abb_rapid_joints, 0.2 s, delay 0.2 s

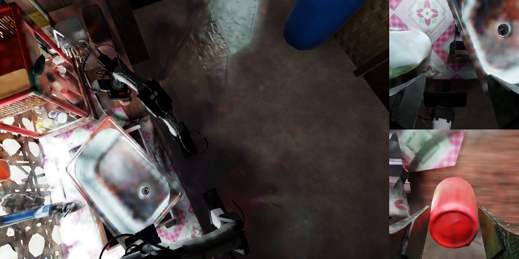R joints -66 109 96 -63 -28 -63, 210 -551 127, 51 1 -86, 1 -100 -1, 67. L joints -14 86 111 -86 -7 -12, 278 156 305, 49 1 -87, 0 -100 -1, 87. Camera 35 6 1054, -11 -22 -97, -90 43 0
T_ROB_R: MoveAbsJ [-66.1,109.1,95.5,-63.2,-27.8,-62.8], vmax, fine, tool0;
T_ROB_R: g_MoveTo 67.4;
T_ROB_L: MoveAbsJ [-13.8,85.7,110.7,-86.5,-7.1,-11.7], vmax, fine, tool0;
T_ROB_L: g_MoveTo 87.0;

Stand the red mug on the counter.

T_ROB_R: MoveAbsJ [-67.7,114.1,92.7,-56.3,-29.6,-65.1], vmax, fine, tool0;
T_ROB_R: g_MoveTo 25.8;
